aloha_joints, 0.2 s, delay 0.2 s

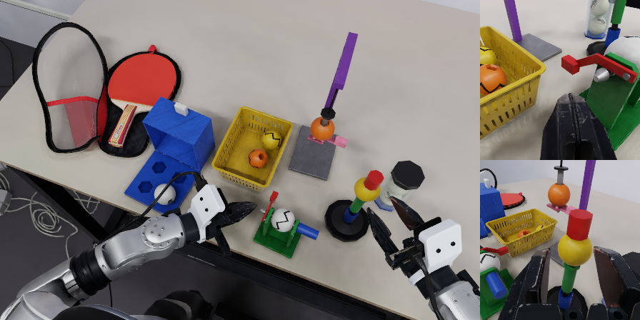R joints -20 -69 20 5 60 4 38, 348 -160 164, 66 74 -14, 75 -66 6, 36. L joints -7 32 -27 -16 -32 21 -3, 305 34 57, 76 -60 -23, -62 -79 2, 0. Camera 74 -59 687, 43 21 -88, 44 -90 0
[-0.130, 0.562, -0.469, -0.278, -0.555, 0.373, -0.048, 0.00, -0.344, -1.199, 0.341, 0.087, 1.054, 0.067, 0.657, 0.42]

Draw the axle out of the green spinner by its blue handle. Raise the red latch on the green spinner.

[-0.124, 0.564, -0.473, -0.273, -0.541, 0.362, -0.052, 0.00, -0.328, -1.096, 0.393, 0.270, 0.764, -0.293, 0.858, 0.41]
